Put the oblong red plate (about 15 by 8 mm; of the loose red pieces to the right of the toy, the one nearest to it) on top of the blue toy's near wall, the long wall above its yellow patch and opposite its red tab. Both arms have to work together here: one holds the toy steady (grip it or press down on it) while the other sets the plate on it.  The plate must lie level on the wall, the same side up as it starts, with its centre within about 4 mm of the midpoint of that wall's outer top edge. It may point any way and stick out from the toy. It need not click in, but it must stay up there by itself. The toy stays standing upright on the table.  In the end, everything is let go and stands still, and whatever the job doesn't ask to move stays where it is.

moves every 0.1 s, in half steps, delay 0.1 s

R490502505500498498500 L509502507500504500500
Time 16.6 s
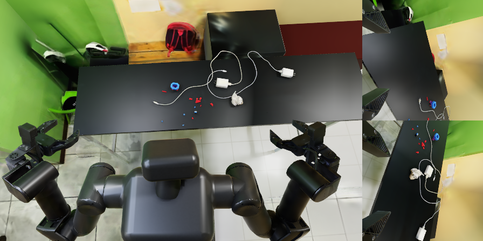C572 R601730321469561573593503537103e587737221 L384729323533558574591499459103e394738223

R483504509498494498500 L517504515500508500500
R461508521496486496500 L536510533502516498500
R444512528496482494500 L550514549502520496500
R421518540493474490495e537478515 L571520565502530496500
R405522547493470488495e552472530 L586522576504536496500e468498550
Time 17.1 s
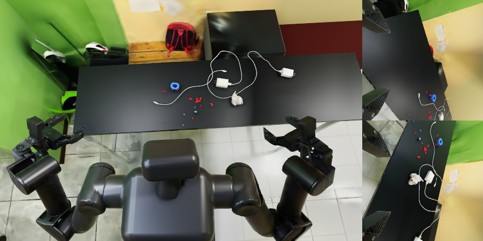C572 R592732326465563569589500546103e591735224 L392731331543557570586498449103e391739228

R397526549491468487487 L596526583504540494500e466496561
R391528550489466487488 L598528585504542494500
R387526552489464487483 L602528585504542496491
R389526552491464487487 L602528585504540496491
R392528554491466487483 L602528583504542494487
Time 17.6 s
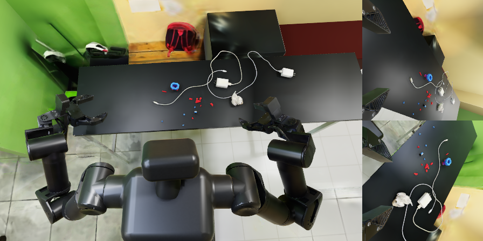C572 R567738339456573552573495568086e604728240 L416739351567553552563497423100e385738244

R396530556491468487488 L602528583504542494491
R396530556491468487483 L604528581504540496489
R396532556491468487488 L606526579504540496492
R398532555493468486483 L606526577504542496489
R400532555493468486488 L608526575504542496492
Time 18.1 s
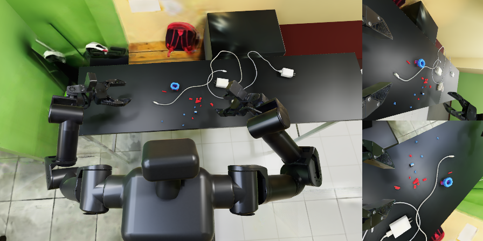C572 R541747352453582532551495586064e608720271 L442748370584548526531496405084e384736271

R402534555493468486483 L611526568506540494488
R404536553491468487488 L615526562506538494492
R415536546493472488483 L606526549504534496488
R427532543495476490488 L597520537504530496492
R442530532495482490485e454476561 L576516523502524496490
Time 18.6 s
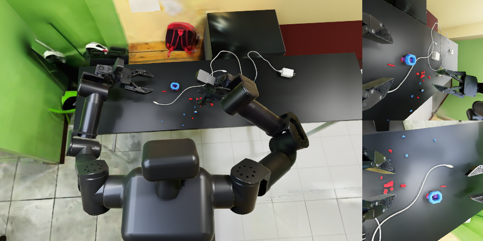C572 R518757364455588514526498596041e598713298 L467757383590544498498499400069e400734298

R454526525495486492490e460478551 L565516511502520496493
R471516520498490494493 L542510505502514498495
R481510513498494496500 L530506502500508498500e514480523
R490504507 L514502501e499486512
R496502502 L500504502
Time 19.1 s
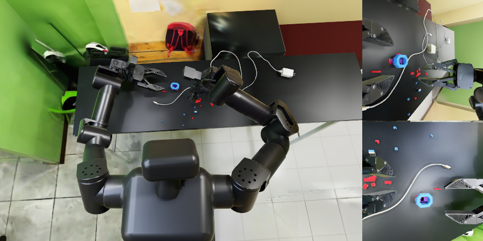C572 R509762368458591507517500599029e590710307 L480761384590541486485500401061e411730308

L496500502
hold
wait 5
R500504498500502500494 L506502500
R502510496500502500494 L510506497
R502520494500504500490 L518512495
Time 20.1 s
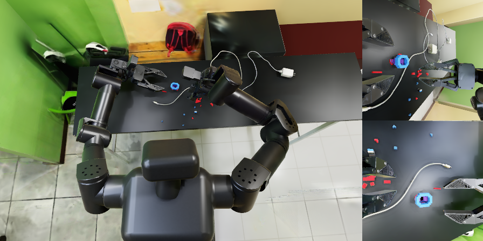C572 R509762369459591507517500599026e590711307 L480761385590542487485500401060e411729308

R500528494500504502493 L526518492
R500530494498504502495 L529520490500502502495
R500530496 L529520490500502502495e502502500
R502522500 L528516492500502500491e500500500
R502516500 L518514493498502502494
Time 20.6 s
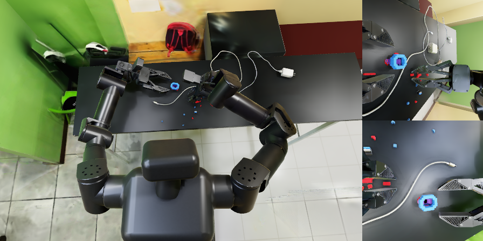C572 R509768368458591508519500598018e590714305 L486765384590542486485501401056e412730308

R500510500 L510506497498500500491
R502510498 L508504499500500500494
R502510498500502498489 L506502500500500500478
R502510498500502498489 L504502498500500500481
R504510496500502498491 L502502498500500500486
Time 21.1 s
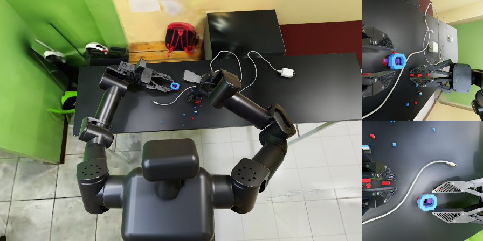C572 R509769368458590509519499598012e590715305 L488766383589543486484501401039e413730308

R504510496 L502502498498500500495
R504508498 L502504498498500500495
R504508498 L500502498500500500495
R504508496 L500502498500500500505
R504508496498502500507
R504508498
R504508498
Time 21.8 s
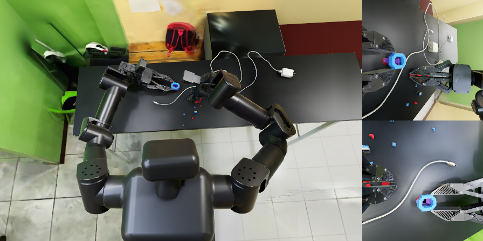C572 R509769368458590509520499598006e589715305 L488766383589543486484500401034e413730308

R504508496
R504508496
R504508496
R504508496
R504508496
R504508496
R504508496
R504508496
R504508496
R504508496
R504502498
R504494498
R498476500
R488458505
R473450514500498500500
R465450517
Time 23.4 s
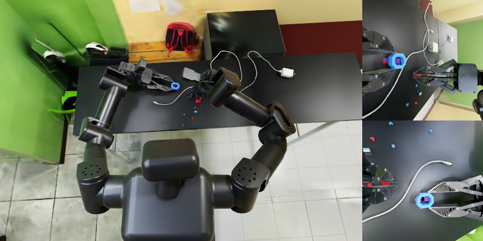C572 R508764369459591509521500598006e588713308 L488766383589543486484500401034e413730308

R460458523500498500500
R454466527
R450478528500498500500
R448484530
R454496525
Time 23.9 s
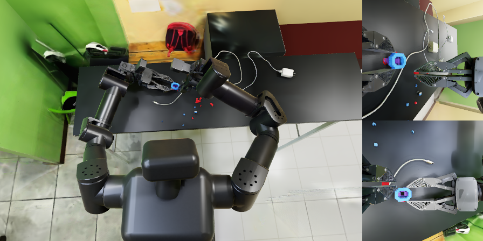C572 R497756375458591508519500598006e578708316 L488766383589543486484500401034e413730308

R458504523502498500500
R471514516
R483518509
R492514505
R498512500
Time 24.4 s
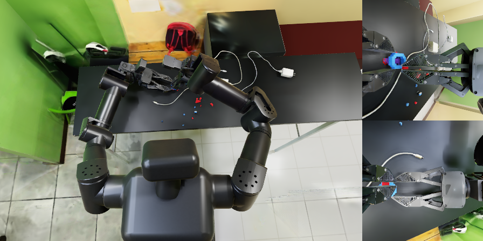C572 R489757379458590508518499598006e571707319 L488766383589543486484500401034e413730308

R500508500
R500506500
hold
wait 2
R500504498
R500504498
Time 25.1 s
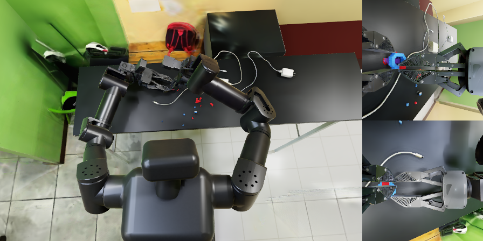C572 R489758379458590508518499598006e570708319 L488766383589543486484500401034e413730308

R498506498
R498506498
R498506498
R500504500
hold
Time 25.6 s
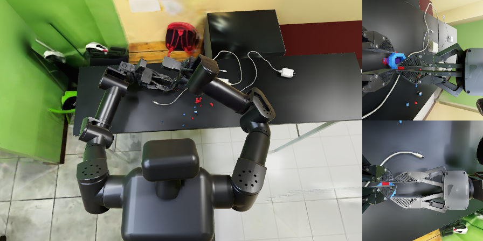C572 R489760379458590508518499598006e570709319 L488766383589543486484500401034e413730308

hold
hold
hold
R500502500500500500520
R500502500500500500520
R500500500500500500516
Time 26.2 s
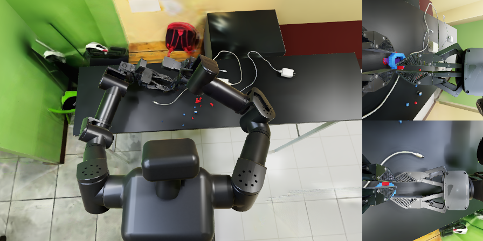C572 R489760379458590508518499598014e570709319 L488766383589543486484500401034e413730308

R500500500500500500506
hold
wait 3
R500492500
R502482500
R508466501 L500500500500500500514
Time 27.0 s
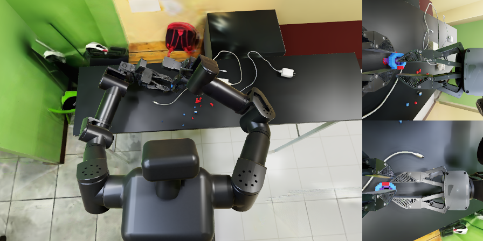C572 R489760379458591508518500598024e570708319 L488766383589543486484500401034e413730308

R512452501 L500500500500500500507
R522450500 L500500500500500500514
R530452498 L500496502500500500509
R538458495500500500505 L482488505500500500514
R542462493500500500505 L465480509500500500510
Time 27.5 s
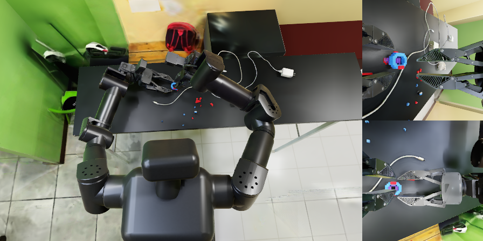C572 R494750378459591507518500598025e574703320 L488766383589543486484500401049e412730308

R542468493500500500506 L447470514502498500511
R542474493 L437464515502498500508
R530482494 L445468514502500500505
R520486495 L457472513
R506492496 L479482510e482482505
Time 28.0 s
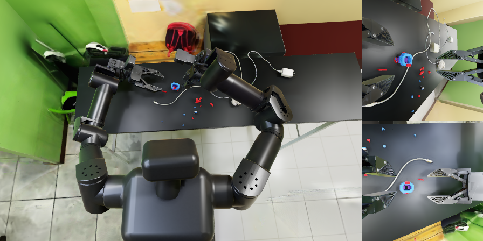C572 R503745377459591507518500598031e581700317 L475761384589543485484500401061e408727309

R502494498 L490490507e486488503
R498494498 L496498502
R498496500 L498496502
R500496500 L500496502
R500496498 L500496502
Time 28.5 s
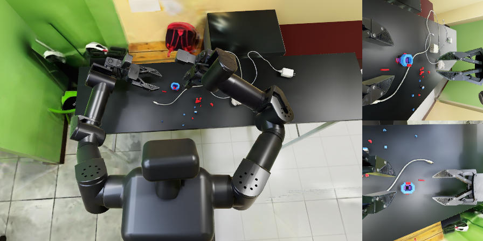C572 R503744376459591507518500598031e582699317 L473760385589543486484500401061e406725309

R500496500 L500496502
hold
hold
hold
hold
hold
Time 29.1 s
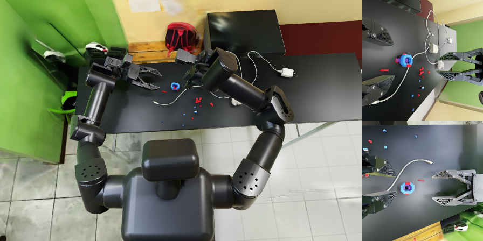C572 R503744376459591507518500598031e582699317 L473759385589543486484500401061e406725309

hold
hold
hold
hold
hold
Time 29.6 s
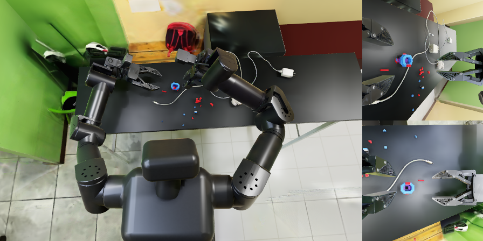C572 R503744376459591507517500598031e582699317 L473759385589543486484500401061e406725309

hold
hold
hold
hold
hold
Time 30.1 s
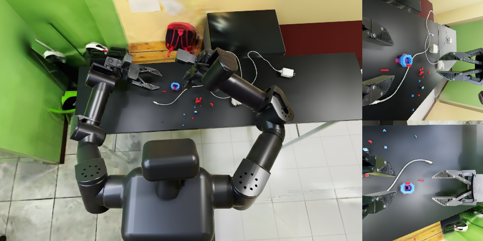C572 R503744376459591507517500598031e582699317 L473759385589543486484500401061e406725309

done
